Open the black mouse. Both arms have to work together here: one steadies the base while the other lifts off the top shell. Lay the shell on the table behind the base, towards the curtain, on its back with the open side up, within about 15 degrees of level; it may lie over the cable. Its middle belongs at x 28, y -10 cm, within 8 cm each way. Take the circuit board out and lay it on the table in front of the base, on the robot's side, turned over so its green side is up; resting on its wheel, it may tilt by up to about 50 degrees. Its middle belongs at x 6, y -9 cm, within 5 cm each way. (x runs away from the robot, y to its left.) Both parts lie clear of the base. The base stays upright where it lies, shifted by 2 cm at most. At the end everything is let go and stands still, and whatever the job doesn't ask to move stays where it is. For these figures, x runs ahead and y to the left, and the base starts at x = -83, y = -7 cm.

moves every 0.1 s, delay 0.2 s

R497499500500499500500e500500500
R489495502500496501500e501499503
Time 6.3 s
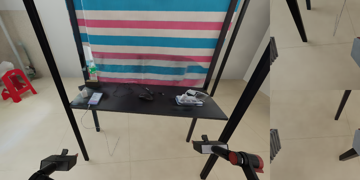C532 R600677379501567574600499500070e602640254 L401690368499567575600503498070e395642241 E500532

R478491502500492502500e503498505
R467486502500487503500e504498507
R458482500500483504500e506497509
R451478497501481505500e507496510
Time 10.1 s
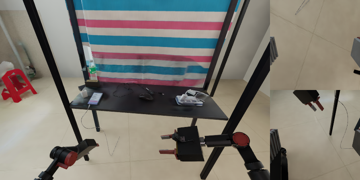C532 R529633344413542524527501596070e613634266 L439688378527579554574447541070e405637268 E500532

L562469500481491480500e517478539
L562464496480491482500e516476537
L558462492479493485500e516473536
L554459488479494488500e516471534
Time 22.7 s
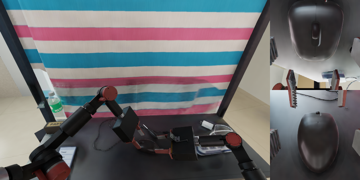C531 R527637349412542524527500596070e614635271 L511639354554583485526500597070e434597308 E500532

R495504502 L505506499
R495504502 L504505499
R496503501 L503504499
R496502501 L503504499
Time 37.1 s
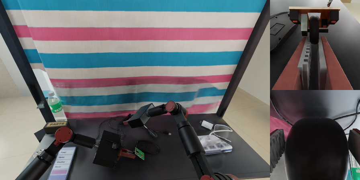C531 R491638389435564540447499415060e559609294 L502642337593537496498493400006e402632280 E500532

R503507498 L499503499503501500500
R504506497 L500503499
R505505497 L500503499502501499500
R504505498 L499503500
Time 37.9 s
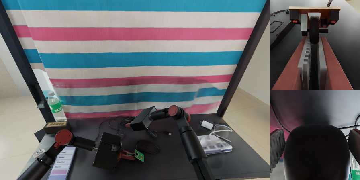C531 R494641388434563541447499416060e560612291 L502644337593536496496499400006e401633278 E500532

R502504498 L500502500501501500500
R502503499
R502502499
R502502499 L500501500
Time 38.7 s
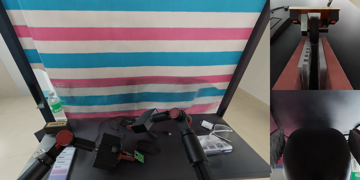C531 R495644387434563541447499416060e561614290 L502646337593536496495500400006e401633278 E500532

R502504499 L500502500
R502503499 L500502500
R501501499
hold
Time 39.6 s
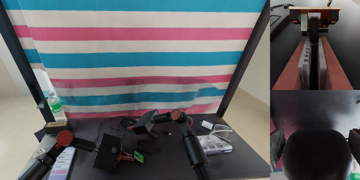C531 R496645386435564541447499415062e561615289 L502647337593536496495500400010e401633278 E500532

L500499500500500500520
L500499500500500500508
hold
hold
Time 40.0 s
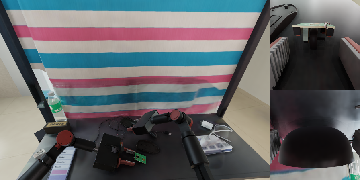C531 R497646386435564540447499415070e561615289 L502647337593536496495500400047e401633278 E500532

hold
R501495500 L496498500
R502491499 L493497500
R501492499 L493497501
R502490499 L493494500
R503488498 L492491500
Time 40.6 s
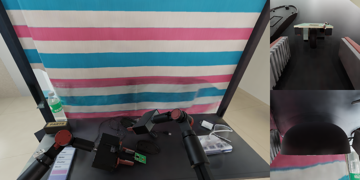C531 R497644386435564540447499415070e561615289 L500646337593536496495500400047e400633278 E500532

R503487498 L493489501
R503487498 L494488501
R504487498 L495487500
R504487497 L496487500
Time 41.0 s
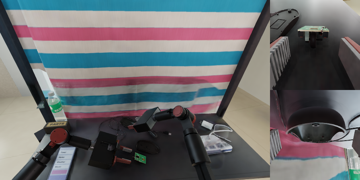C531 R499639385435564540447499415070e561614289 L497641337593536496495500400047e398632279 E500532

R502492498 L498493500
R500497500 L499498500
hold
hold
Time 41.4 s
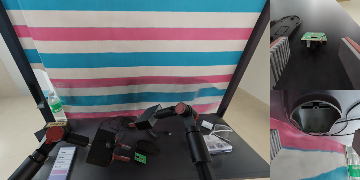C531 R500635384435564541447499415070e561614290 L496638337593536496495500400047e397631279 E500532

hold
hold
hold
hold
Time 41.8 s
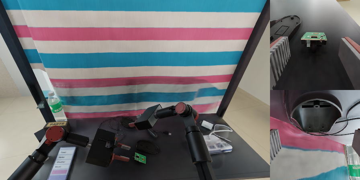C531 R500635385435564541447499415070e561614290 L496638337593536496495500400047e397631279 E500532

hold
hold
hold
hold
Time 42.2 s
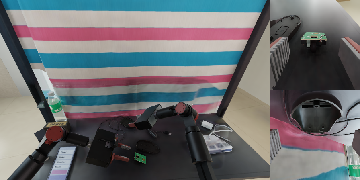C531 R500635385435564541447499415070e561614290 L496638337593536496495500400047e397631279 E500532

hold
hold
hold
hold
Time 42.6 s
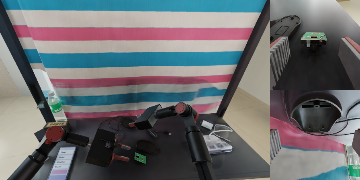C531 R500635385435564541447499415070e561614290 L496638337593536496495500400047e397631279 E500532

done
